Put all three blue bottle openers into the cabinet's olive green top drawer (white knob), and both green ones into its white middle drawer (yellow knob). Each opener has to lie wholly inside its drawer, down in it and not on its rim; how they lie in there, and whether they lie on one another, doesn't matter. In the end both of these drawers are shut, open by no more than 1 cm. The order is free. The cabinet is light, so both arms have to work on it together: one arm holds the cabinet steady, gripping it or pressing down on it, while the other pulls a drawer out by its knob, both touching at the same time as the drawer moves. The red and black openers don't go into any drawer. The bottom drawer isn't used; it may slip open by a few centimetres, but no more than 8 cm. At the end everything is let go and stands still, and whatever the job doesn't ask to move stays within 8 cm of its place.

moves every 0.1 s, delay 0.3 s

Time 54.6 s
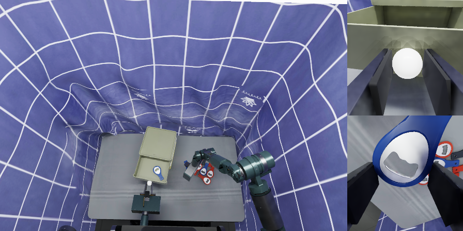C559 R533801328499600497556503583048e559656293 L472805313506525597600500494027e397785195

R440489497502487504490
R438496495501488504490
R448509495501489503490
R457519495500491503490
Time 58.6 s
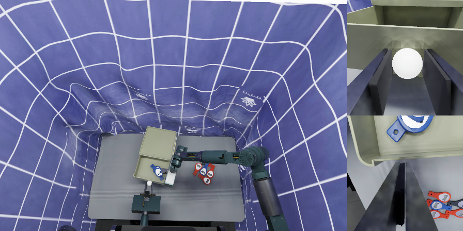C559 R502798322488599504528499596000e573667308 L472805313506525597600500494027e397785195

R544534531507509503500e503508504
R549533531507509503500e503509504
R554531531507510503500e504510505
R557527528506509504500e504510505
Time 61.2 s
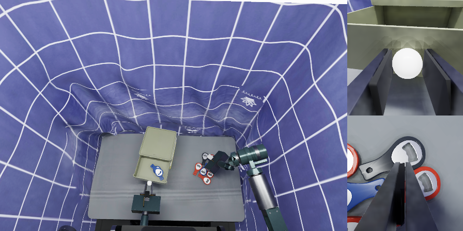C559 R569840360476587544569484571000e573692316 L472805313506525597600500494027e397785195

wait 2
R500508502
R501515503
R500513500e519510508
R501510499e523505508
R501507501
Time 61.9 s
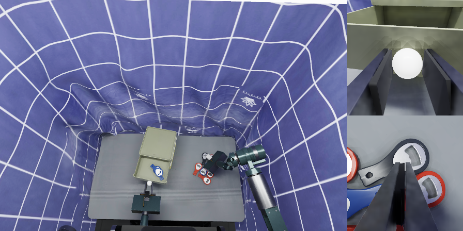C559 R568842361476587544569483571000e573695316 L472805313506525597600501494027e397785195

R500507499
R496504494
R493501489e506499502
R492501487e507498502
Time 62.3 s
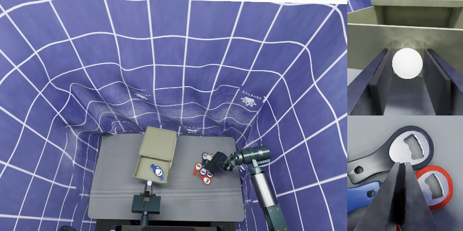C559 R570846361477587544569483571000e578698318 L472805313506525597600501494027e397785195

R492500486
R492500486
R492501485e500499500
R492501486e505499502
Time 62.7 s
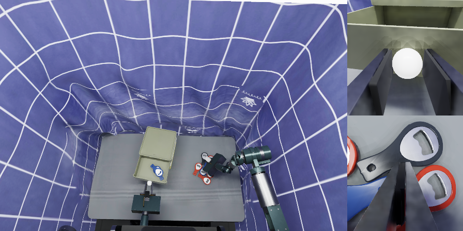C559 R567847358477586545569482570000e579698318 L472805313506525597600501494027e397785195

R492500487
R496492491498502501514
R499484496497503500506
R497488494494510499504
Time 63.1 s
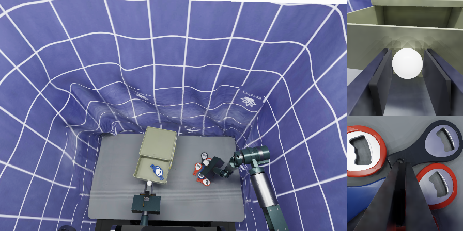C559 R563847352477586545569482570000e578697318 L472805313506525597600501494027e397785195

R495495489490516499508e507485500
R492498485488516499515e507488500
R493499484488517499512
R492498485489517499514
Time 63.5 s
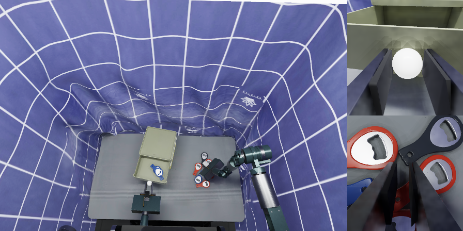C559 R562844347482590539576488563012e577691317 L472805313506525597600501494027e397785195

R491498484488517499512
R492499484488517498515
R492499485488518498512
R492499485488517499514
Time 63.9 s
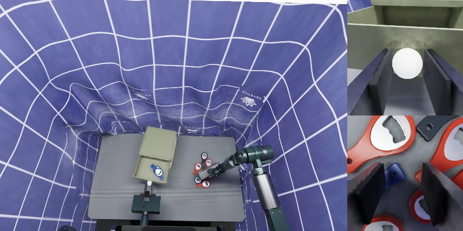C559 R560843339493597524591496542035e577688316 L472805313506525597600501494027e397785195

R492499486489516499511
R494499489492512499507
R496499492495508499505
R498500497497504500500
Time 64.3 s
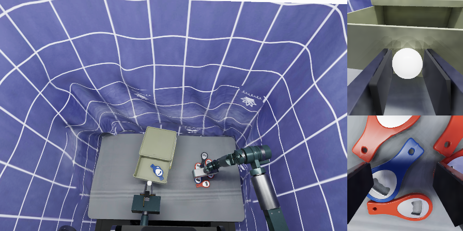C559 R556843332499600506599500516059e575686315 L472805313506525597600501494027e397785195

hold
hold
hold
hold
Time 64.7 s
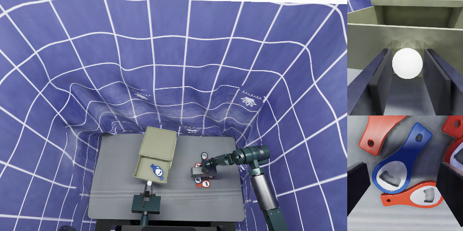C559 R554842330500600500600500505065e573686315 L472805313506525597600501494027e397785195

R497504498500504500500
R493508497500508500500
R492510496500509499500
R492510497501509499500
R495508498500504500500
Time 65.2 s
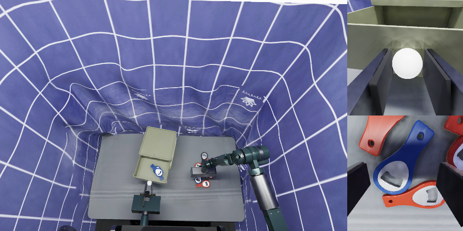C559 R553843330500600500600500501065e573687315 L472805313506525597600501494027e397785195

R499507498
R500507499
R500507500
R499504498
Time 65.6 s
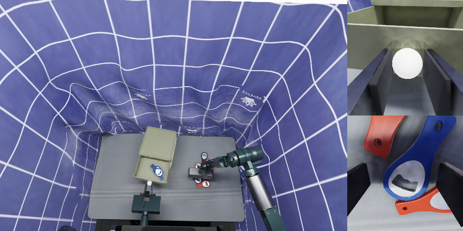C559 R550847329500600500600500491065e568691314 L472805313506525597600501494027e397785195

R499501495
R500500497500501500460e504500502
R500500499500501500460e505500502
R499500501500500500460
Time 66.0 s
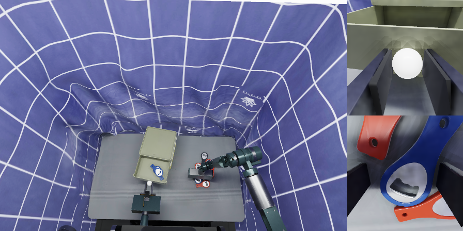C559 R550849328500600500600500491065e569693315 L472805313506525597600501494027e397785195

R500500500500500500460
R500500500500500500460
hold
hold
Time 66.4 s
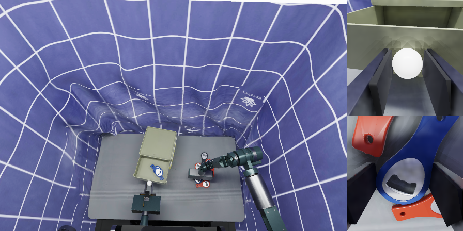C559 R551849328501600500600499491049e569693315 L472805313506525597600501494027e397785195

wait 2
R500488500
R499477500
R490464501501499502490
R482455501501499503490
R475451500500499503490
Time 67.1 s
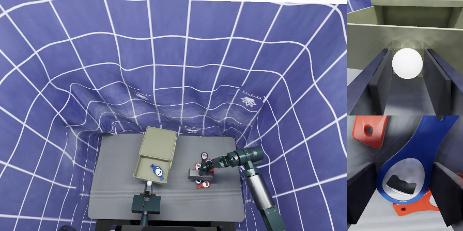C559 R551846327501600499600499491049e569690314 L472805313506525597600501494027e397785195

R470449500501498503490
R468449500501498503490
R468450500501498503490e506466484
R468450500501498504490e510468485
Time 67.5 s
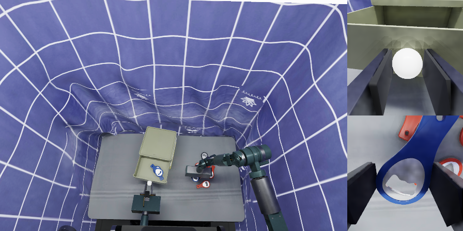C559 R542827327497600500600503493049e570674310 L472805313506525597600501494027e397785195

R467450500500498504490
R462456500501498504490
R456461500501498504490
R450472498500498503490
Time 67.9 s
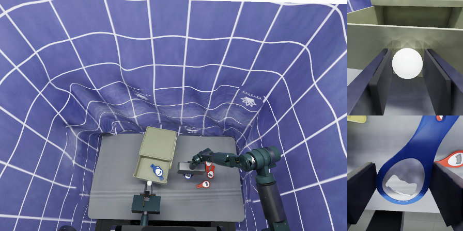C559 R528806326492600500600508496049e570659302 L472805313506525597600501494027e397785195

R444483499501498504490e485507498
R442492498501497504490e483516504
R441498497500498504490
R448508497500498503490
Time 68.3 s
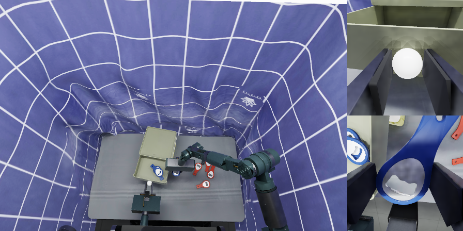C559 R508790327487599501599513498049e566654296 L472805313506525597600501494027e397785195

R455515497500498502490
R473525495
R489532496
R497529497
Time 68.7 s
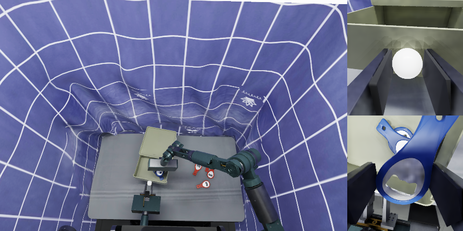C559 R485791327483598502598517503049e559664300 L472805313506525597600501494027e397785195

R499522498
R499516499
R500513499
R500507499
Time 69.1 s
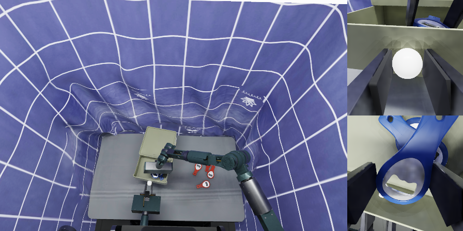C559 R480803326482598501598518503049e560679308 L472805313506525597600501494027e397785195

hold
hold
hold
R500500500500500500514
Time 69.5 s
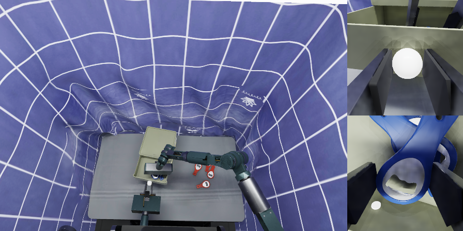C559 R480807326481598501598519503049e560684310 L472805313506525597600501494027e397785195

R500500500500500500511 L500500500501501499490
R500484500
R500468500e512484501 Le508494488
R503453501500500500504e517474500 L501500509e516495490
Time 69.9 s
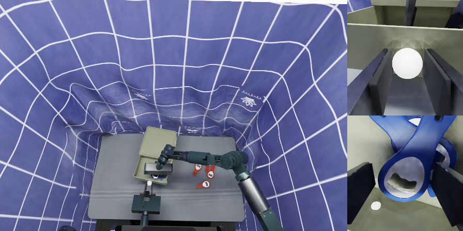C559 R480807326481598501598519503058e561683310 L472805313506524597600501494027e397785195

R506444500 L501501516499499500490
R514443500501500499512 L504499527
R519445499501500498510 L506499535
R515459500501500498507 L505499537
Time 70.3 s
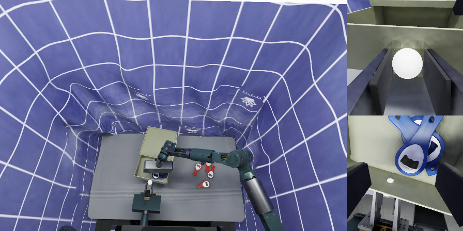C559 R481792326482598500598518502063e565675309 L473805315507524597600500493027e400784193

R511471500500500499505 L505499538e510513530
R505485500e509495500 L504499537e506514534
R501497501 L505497535
L503498527
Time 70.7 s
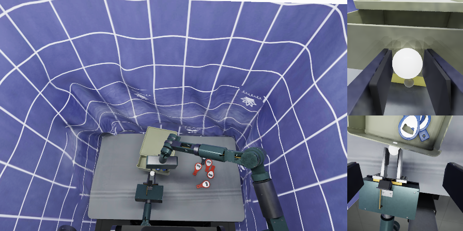C559 R488772325484599501599516502079e573661305 L476805329506525597600500493027e408788201

L501499519e498506521
L501499515e494506521
L502498514
L500499508
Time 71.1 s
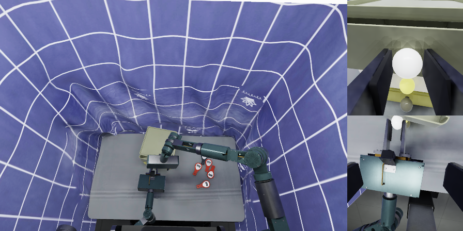C559 R488770325484599500599516502079e575660305 L479805342506525597600500493027e412792212

L499499503
hold
hold
hold
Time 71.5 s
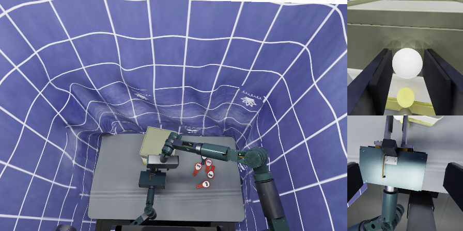C559 R488770325484599500599516502079e575660305 L479805346506525597600500493027e412794218

hold
hold
hold
hold
hold
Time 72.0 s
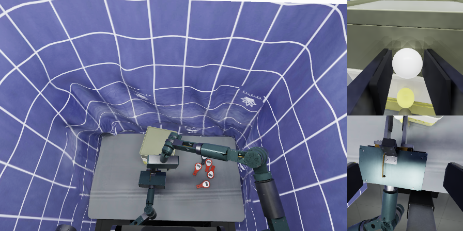C559 R488770325484599500599516502079e575660305 L479805346507525597600500493027e412794218

L499501500500501499514
L499501500500501499514
L498498491500500500513
L500496482e488499494
L500496476500500499509e486498490
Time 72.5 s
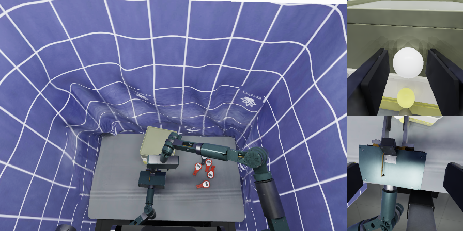C559 R488770325484599500599516502079e575660305 L479805346507524597600501493038e411794218

L500494473500501499508
L499496475500501500508
L499496478500500500506
L500498488
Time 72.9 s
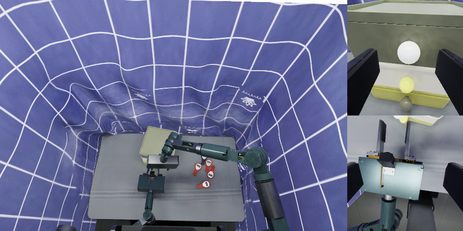C559 R488770325484599500599516502079e575660305 L478803339506524597600500493053e408793215

L501501497
hold
hold
hold
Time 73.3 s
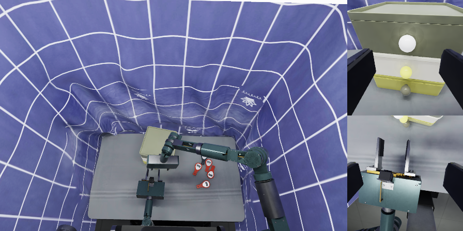C559 R488770325484599500599516502079e575660305 L478801331506524597600500493060e405792209

hold
hold
hold
hold
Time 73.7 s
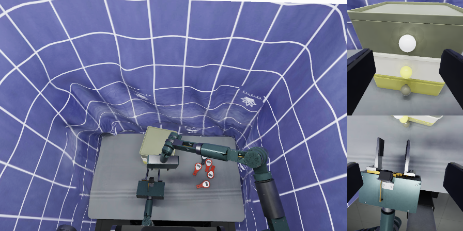C559 R488770325484599500599516502079e575660305 L478801331506524597600500493060e405792209

hold
hold
hold
hold
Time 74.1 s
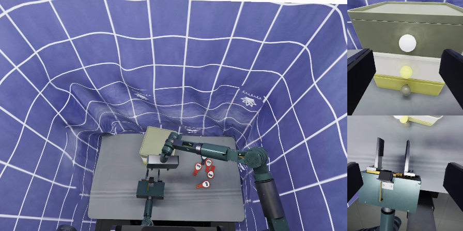C559 R488770325484599500599516502079e575660305 L478802331506524597600500493060e405792209

hold
